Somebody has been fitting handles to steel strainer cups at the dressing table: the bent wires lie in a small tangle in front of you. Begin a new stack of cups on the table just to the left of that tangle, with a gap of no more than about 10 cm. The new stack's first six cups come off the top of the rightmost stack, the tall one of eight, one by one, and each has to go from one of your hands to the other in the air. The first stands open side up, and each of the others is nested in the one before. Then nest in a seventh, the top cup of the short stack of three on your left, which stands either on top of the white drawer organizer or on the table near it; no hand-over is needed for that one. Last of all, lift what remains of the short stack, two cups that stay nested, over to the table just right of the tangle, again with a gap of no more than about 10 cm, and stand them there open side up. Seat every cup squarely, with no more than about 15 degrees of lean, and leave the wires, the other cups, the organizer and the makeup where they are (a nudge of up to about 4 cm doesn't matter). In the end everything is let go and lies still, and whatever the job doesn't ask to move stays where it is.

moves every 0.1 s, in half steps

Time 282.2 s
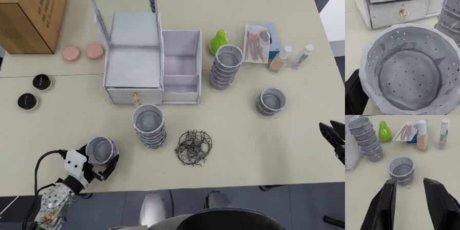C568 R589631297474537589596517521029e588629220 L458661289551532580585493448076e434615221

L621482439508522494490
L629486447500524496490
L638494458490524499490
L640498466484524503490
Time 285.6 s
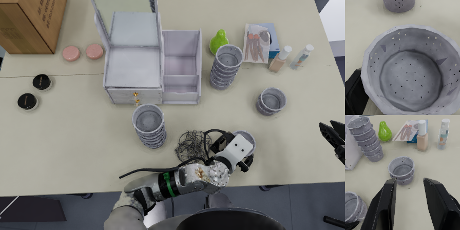C568 R589631297474537589596517521029e588629220 L551668294562550561569502428076e479649258

hold
hold
hold
L500500498498500500514
hold
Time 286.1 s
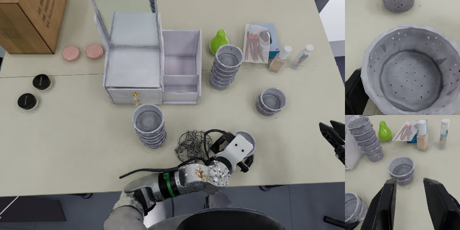C568 R589631297474537589596517521029e588629220 L551669293562551560568502427078e479649258

hold
L502490506
L502490508
L500492506
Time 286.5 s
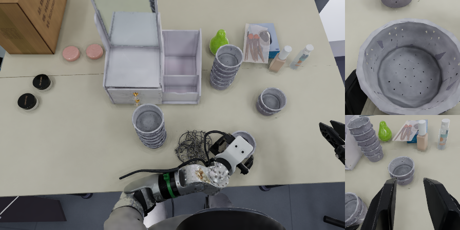C568 R589631297474537589596517521029e588629220 L551669293562552559568502427079e479650258

L494494500
L488494493
L481494481
L474496471
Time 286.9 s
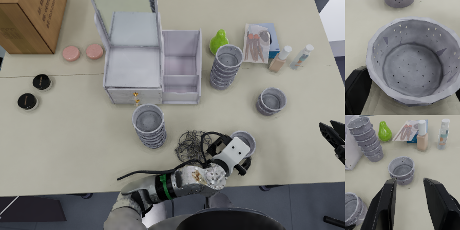C568 R589631297474537589596517521029e588629220 L548669292562551560569502428079e477650257

L466490462
L461480454
L476482465
L493488480
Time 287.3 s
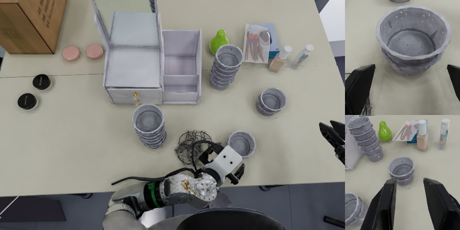C568 R589631297474537589596517521029e588629220 L543666286562550560569502427079e472651254

L500498494
L500502496
hold
L500502496
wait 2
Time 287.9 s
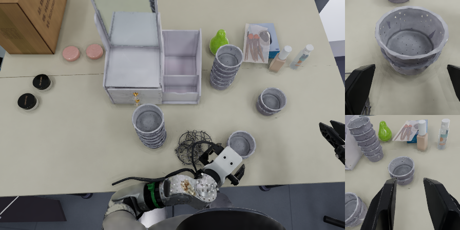C568 R589631297474537589596517521029e588629220 L543666286562550560569502427079e472651254

hold
hold
hold
hold
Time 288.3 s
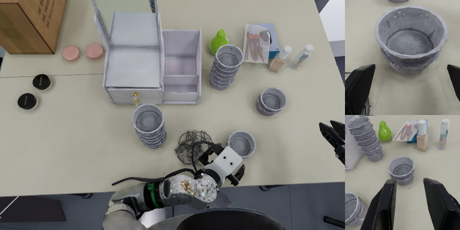C568 R589631297474537589596517521029e588629220 L543666286562551560569502427079e472651254

hold
hold
hold
hold
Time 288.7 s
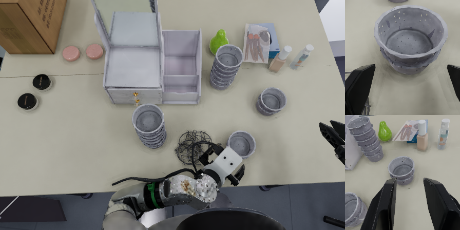C568 R589631297474537589596517521029e588629220 L543666285562551560569502427079e472651254

hold
hold
hold
hold
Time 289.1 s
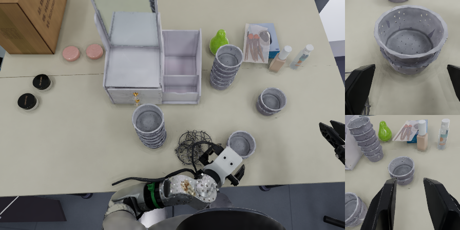C568 R589631297474537589596517521029e588629220 L543666285562551560569502427079e472651254

done
